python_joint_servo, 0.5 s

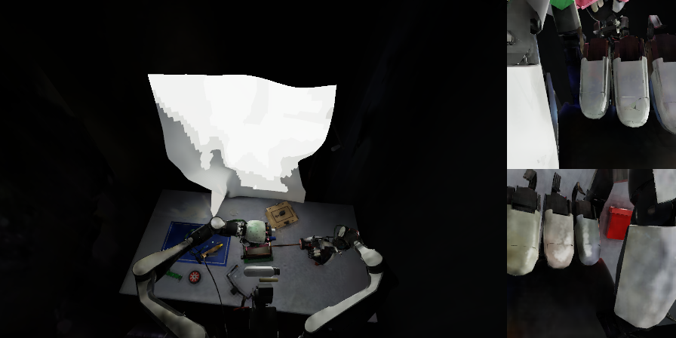R joints -52 -56 89 -122 59 -147, 398 -268 71, 74 53 -42, 50 0 87, 17, tips 44 94 68, 46 50 74, 26 76 6, 41 75 -7, 54 72 -21. L joints 7 -65 64 107 -44 -22, 361 -14 185, -54 -18 -82, 8 -98 16, 11, tips 46 -89 65, 44 -51 67, 25 -71 7, 30 -78 -18, 50 -69 -22. Camera -42 23 1209, 64 -3 -77, -3 -100 1
right.servo_j([-0.906, -0.970, 1.559, -2.121, 1.023, -2.574])
right.gripper.move(0.017)
right.move_thumb(0.044, 0.094, 0.068)
right.move_index(0.046, 0.050, 0.074)
right.move_middle(0.026, 0.076, 0.006)
right.move_ring(0.041, 0.075, -0.007)
right.move_little(0.054, 0.072, -0.021)
left.servo_j([0.122, -1.139, 1.115, 1.875, -0.774, -0.392])
left.gripper.move(0.011)
left.move_thumb(0.046, -0.089, 0.065)
left.move_index(0.044, -0.051, 0.067)
left.move_middle(0.025, -0.071, 0.007)
left.move_ring(0.030, -0.078, -0.018)
left.move_little(0.050, -0.069, -0.022)

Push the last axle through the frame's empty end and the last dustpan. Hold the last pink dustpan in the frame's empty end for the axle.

right.gripper.move(0.000)
left.servo_j([0.157, -1.160, 1.126, 1.849, -0.756, -0.348])
left.gripper.move(0.000)
